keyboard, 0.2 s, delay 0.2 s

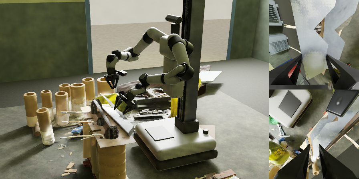R -141 664 1865, 13 98 -15, -50 -7 -87, 26. L -93 747 1663, -59 77 -24, 70 63 32, 70. Camera 843, 0 34 94, 100 0 0

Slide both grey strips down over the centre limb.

R> a10 r1 s36 k1 e10 l2 L> a10 r6 s6 k5 e1 j10 x11
